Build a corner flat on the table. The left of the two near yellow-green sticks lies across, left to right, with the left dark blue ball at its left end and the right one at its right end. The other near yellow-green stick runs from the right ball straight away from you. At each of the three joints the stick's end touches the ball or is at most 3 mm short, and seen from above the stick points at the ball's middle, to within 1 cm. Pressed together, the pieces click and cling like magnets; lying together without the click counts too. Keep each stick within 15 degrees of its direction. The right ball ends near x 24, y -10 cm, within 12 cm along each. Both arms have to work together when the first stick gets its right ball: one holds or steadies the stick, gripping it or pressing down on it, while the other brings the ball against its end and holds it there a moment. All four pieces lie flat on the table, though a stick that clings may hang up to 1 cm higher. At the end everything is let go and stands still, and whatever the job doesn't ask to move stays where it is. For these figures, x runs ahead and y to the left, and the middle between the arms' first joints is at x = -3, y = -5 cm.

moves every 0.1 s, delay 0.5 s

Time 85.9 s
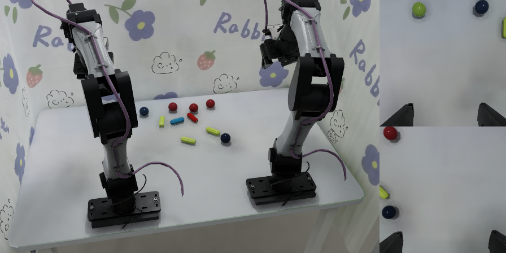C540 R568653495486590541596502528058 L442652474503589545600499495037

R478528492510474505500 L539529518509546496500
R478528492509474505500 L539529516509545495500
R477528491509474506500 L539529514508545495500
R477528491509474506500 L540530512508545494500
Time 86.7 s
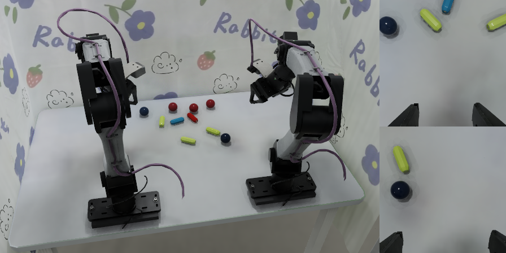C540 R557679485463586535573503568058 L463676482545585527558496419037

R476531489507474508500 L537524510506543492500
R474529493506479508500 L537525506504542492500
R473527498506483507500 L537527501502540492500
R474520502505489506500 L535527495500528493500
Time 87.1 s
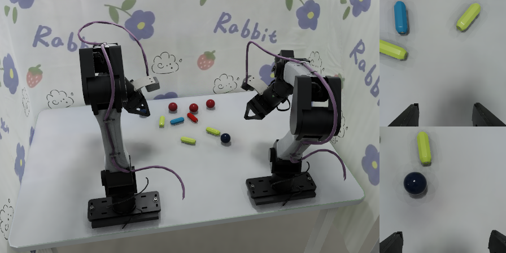C540 R553689481453583530558503582058 L473688484555583507523494403037

R477516506505494505500 L532527491500516494500
R484506506504497505500 L521515491499507495500
R490501504502500504500 L513507494499503496500
R494498502500501504500 L507501497498501496500
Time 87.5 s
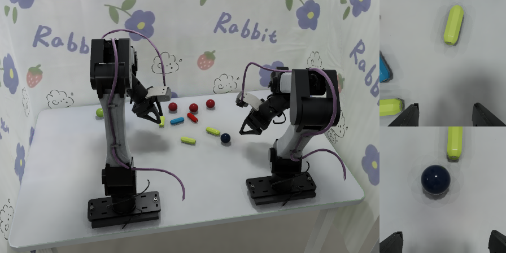C540 R548701478445581521540503592058 L483699488556582486480497402037

R495499498499500504500 L506500496497500496500
R495500495498499503500 L506499495497500496500
R495500494497499503500 L505499495496500496500
R496500494497499503500 L505499494496500496500
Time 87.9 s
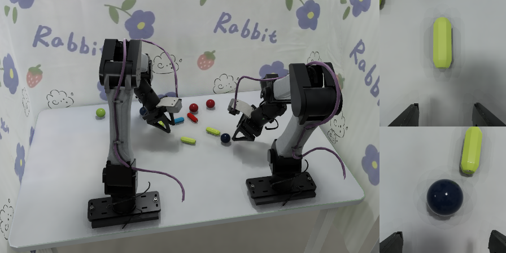C540 R543705480443579522535499594058 L489706487555581480466499406037

R497500495497499503500 L504500495497500497500
R498501495 L502498496
R499501496 L501498497
R500501497 L500499497
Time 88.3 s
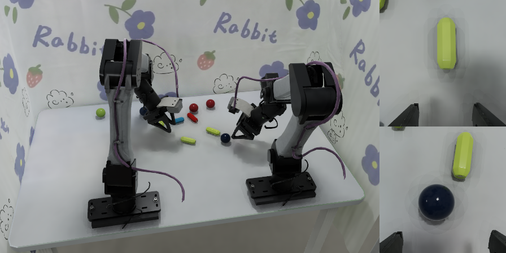C540 R543704480442578523535498594058 L490706487556580480466500406037

hold
hold
hold
hold
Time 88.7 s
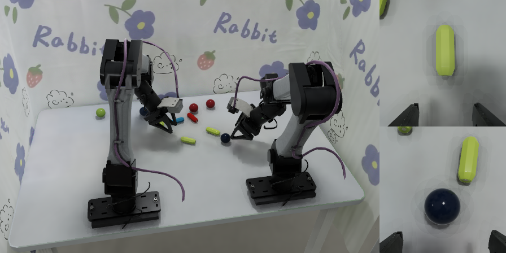C540 R542704479440577521535501594058 L491706487558578478466499406037

hold
hold
R496508502 L508505499
R491515504 L516510497
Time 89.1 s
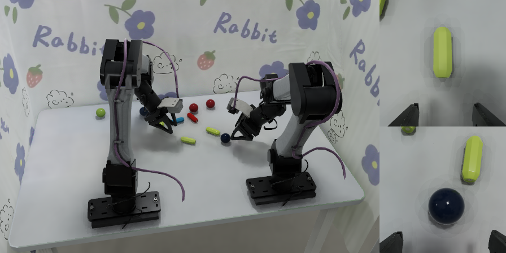C540 R542704479440577521534502594058 L491706486558578478466498406037

R492514505 L516509498
R492510509503502499500 L516509502
R493507514505503499500 L514509505502498500500
R495505513505502499500 L510508505502498500500
R496507512504503498500 L511510504
R496506513504503498500 L510511503
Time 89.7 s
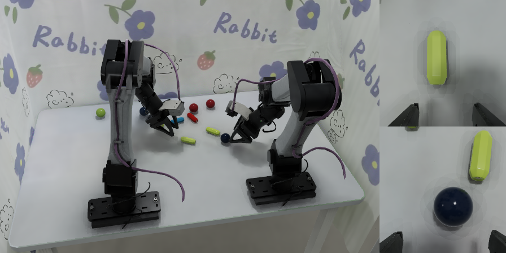C540 R540709477439578517533506594058 L495708483557578475464497407037

R495507512504502498500 L509512503
R498506511504502498500 L507510503
R499505511504502498500 L507509504
R498504511504502498500 L507509503
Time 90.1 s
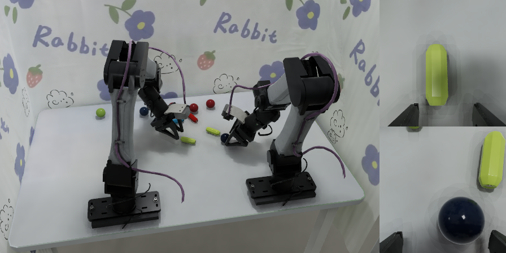C540 R537711478439577518533505594058 L497710483557579476464498407037

R497505510504502498500 L508511502
R497506510504502498500 L508512501
R498505509504503498500 L507510502
R500503510503503498500 L505507503
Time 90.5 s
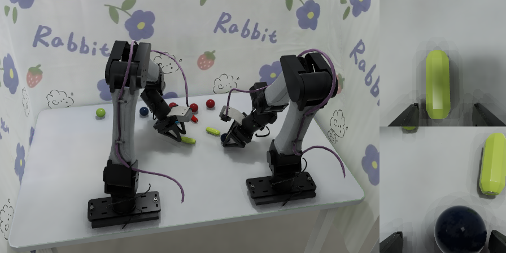C540 R536713479439577518533505594058 L499712483557579477465498406037

R501500509504502498500 L504505504
R501499509503502498500 L503504504
R501499509503502498500 L503504503
R501499509503502498500 L502503503
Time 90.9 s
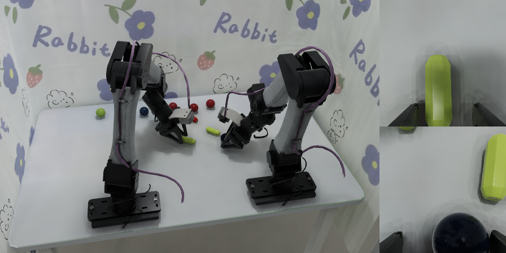C540 R534715479439577518533505594058 L500714482557579477465498407037

R501499508503502498500 L502502502
R501499506503501499500
R500498505
R500498503
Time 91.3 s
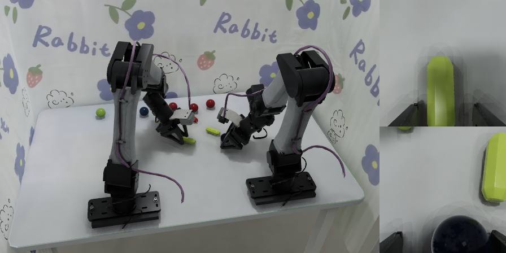C540 R535715480439577519534504594058 L501715482557579477465498406037

R500499502
hold
hold
R500499501500500500466 L500500500500500500471
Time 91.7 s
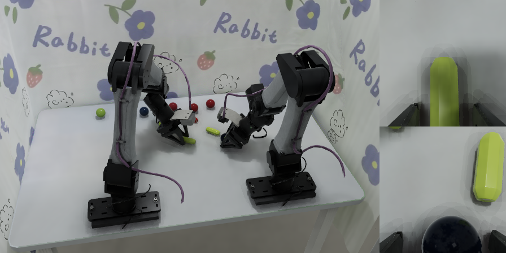C540 R535715481441578521535501594058 L501716483558579478466498406037

R500499501500500500465 L500500500500500500471
R500499501500500500481 L500500500500500500485
R500499500500500500490 L499500500500500500491
R500499500500500500490 L499499500500500500491
R500500500500500500490 L500500500500500500491
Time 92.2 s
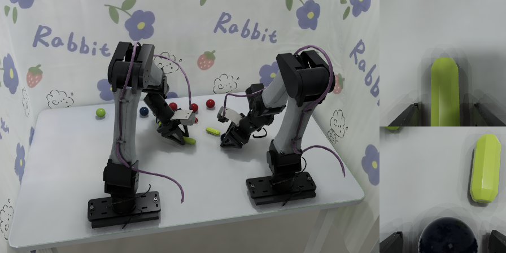C540 R535715482441578521535501594043 L501716483558579478466498406022

R499490500501494505490 L500493501500495500490
R499481499503488510490 L500487501500491500490
R497472497503482515490 L500482499501487500490
R495469493503478518490 L500478499502484500490
R489474483501475520490 L503478498503483500490
R486480475500474521490 L505481497503482499490
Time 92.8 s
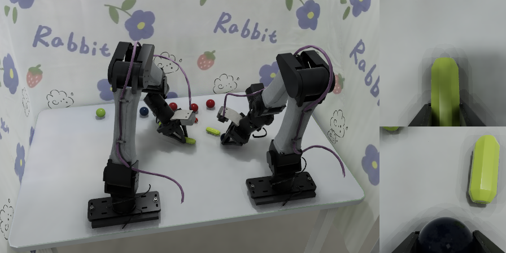C540 R535714482440577521534501594035 L501716483558578478467497406017

R482489465498475522490 L507487493503482499490
R481493462498476522490 L508491491503482499490
R480499464498479521490 L508492492504481499490
R479503468498482519490 L508493495505481500490
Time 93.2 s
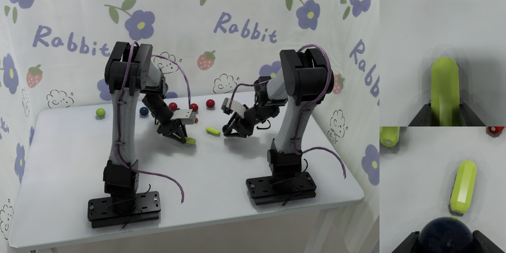C540 R535706486427567515518498598035 L501712480560579485481496402017

R480508475499489515490 L506495500506484500490
R481510481500493511490 L504496505507487501490
R484511485501497508490 L502498508507489501490
R487511488499499506490 L501498508507491501490
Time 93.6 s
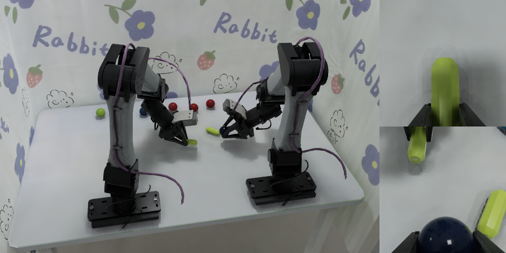C540 R531707477416555496496501600035 L503711472561579492497492400017

R490507491498500505490 L500497509507494501490
R490503493497501505490 L500497509507496502490
R489500492497501504490 L500498509507497502490
R489500489495500504490 L500499506507498502490
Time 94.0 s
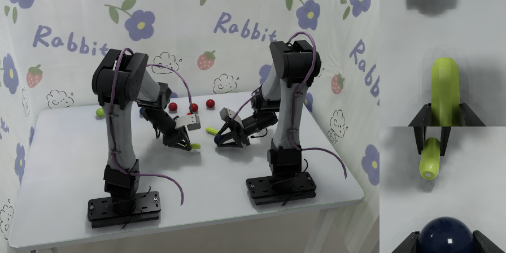C540 R527712473413549490488499599035 L505712468562578498508492401017

R489500489495500504490 L499500505506498502490
R490499490495500504490 L499500505507498501490
R490500489495500503490 L499499506507498501490
R493501488494500503490 L499498507507498501490
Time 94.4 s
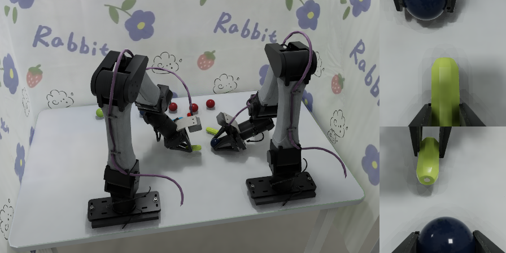C540 R524714473413548491488497599035 L506713468562578500511492401017

R496501489494500502490 L499495510507499501490
R499501490495500502490 L499494511507499502490
R499501489495500502490 L499495510507499502490
R500501488495500502490 L499494510507499502490
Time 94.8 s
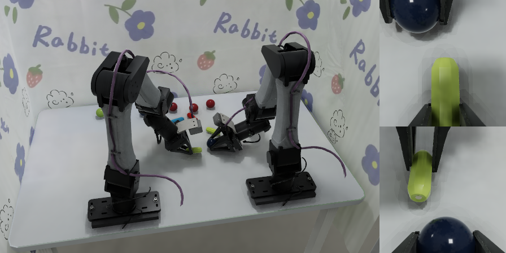C540 R521714473412547491488497599035 L506714466562578500511491401017

R500501488495499502490 L499495509506499501490
R500500489495499502490 L499497506504499501490
R499499493497499502490 L499500503
R499499495
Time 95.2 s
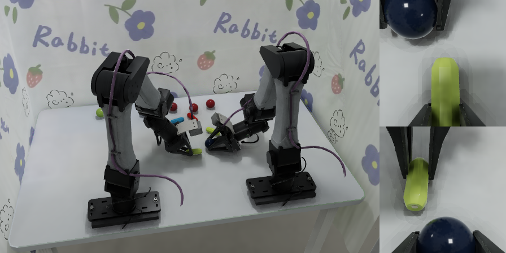C540 R520714473412547492489497599035 L506714467562579502511493401017

R499499497
hold
hold
hold
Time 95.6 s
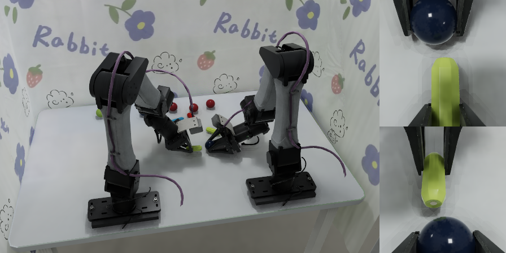C540 R520714471412546490489500599035 L506713469561579506512498401017

hold
R497500500
R494500500
R494500500
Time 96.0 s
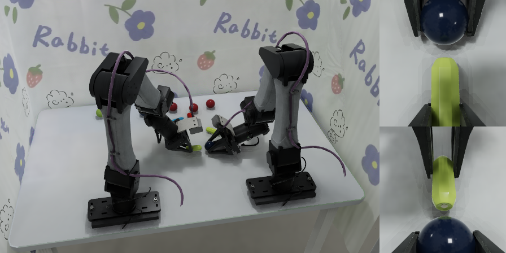C540 R520714470411545489488501599035 L506713469561579506513498401017

R494501502
R494501504
R492501504
R492501505
R491501506
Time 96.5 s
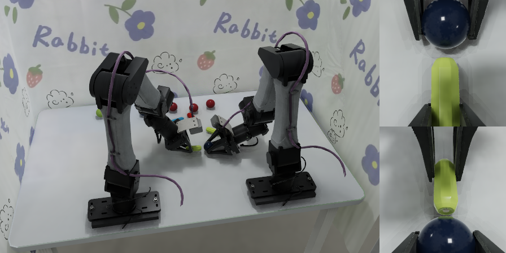C540 R519714469411544488487502599035 L506713469560579506513498401018

R490499507 L502498501
R490498507503500500490 L503497501
R488497508504500501490 L504496501501501497490
R490497507505500501490 L506496501501501496490
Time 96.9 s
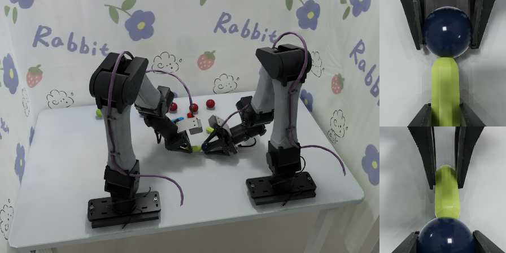C540 R517714469411545488488504599035 L505714468559580506513498401018

R491497507505500501490 L507496501501502496490
R500500500500500500490 L509495501501502495490
L509495501501503495490
L509495501501503495490
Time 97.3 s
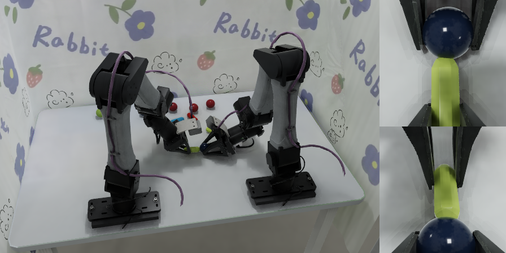C540 R515715469412546488489506599035 L504714468557582506514497401018

L509495501501503495490
L509495501501503495490
L509495501501502495490
L508496501501502496490
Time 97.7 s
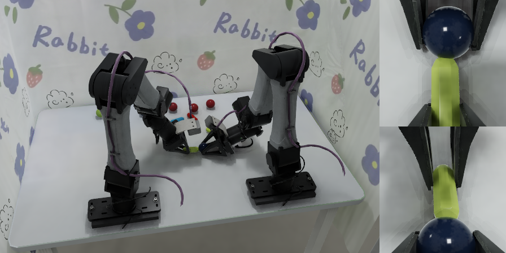C540 R515715469412546488490507599035 L503714468557582507515498401018

L508496501501502496490
L507496502501502496490
L507496502501502496490
L507496502501502496490
L507496502501502496527
